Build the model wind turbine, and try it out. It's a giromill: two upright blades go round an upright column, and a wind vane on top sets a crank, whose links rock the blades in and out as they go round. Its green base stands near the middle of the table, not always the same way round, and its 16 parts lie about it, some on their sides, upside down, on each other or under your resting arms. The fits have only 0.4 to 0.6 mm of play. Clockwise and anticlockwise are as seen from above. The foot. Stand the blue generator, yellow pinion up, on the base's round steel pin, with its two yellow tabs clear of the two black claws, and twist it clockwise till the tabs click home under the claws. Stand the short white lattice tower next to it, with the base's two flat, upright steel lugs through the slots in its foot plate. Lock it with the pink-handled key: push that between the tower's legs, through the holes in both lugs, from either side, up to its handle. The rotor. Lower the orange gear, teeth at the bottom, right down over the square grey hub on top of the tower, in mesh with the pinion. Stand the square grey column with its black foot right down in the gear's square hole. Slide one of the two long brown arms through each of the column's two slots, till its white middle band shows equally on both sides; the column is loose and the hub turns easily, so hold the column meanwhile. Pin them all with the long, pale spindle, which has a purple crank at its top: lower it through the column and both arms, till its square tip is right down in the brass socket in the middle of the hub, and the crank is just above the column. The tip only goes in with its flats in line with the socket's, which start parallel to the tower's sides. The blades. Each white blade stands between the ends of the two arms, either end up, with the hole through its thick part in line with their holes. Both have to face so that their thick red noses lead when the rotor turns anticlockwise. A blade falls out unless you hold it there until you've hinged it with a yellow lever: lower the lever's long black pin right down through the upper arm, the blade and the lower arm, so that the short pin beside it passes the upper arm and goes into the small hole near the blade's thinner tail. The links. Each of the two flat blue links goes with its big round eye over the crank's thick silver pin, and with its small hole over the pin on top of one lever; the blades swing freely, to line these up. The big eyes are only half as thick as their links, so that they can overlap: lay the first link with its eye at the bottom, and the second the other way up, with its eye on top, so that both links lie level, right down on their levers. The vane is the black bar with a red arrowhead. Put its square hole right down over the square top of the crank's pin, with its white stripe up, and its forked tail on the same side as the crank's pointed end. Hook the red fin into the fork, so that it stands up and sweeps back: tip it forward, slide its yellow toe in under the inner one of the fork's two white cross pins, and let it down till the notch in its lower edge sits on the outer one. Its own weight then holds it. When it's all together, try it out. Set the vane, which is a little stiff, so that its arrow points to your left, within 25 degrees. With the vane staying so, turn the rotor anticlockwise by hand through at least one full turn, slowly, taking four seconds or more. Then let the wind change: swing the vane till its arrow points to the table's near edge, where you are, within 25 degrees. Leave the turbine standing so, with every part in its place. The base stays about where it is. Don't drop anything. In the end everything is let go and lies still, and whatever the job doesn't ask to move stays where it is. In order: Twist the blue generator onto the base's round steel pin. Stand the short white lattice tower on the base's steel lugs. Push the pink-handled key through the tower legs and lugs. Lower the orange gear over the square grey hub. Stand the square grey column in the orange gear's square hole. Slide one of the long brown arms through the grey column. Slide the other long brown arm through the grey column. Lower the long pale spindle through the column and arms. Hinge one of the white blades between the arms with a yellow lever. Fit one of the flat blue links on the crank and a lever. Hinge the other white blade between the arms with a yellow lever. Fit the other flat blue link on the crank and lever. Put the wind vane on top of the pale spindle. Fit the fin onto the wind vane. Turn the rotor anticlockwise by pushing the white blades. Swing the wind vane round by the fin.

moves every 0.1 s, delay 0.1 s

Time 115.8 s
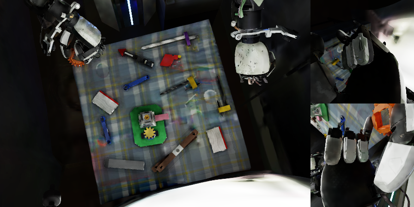C578 R441762345470595497407472522042 L579744332500600508504508400027

R524494473505491500490
R530492472503491497490
R532490474501492496490
R533488476500493494490
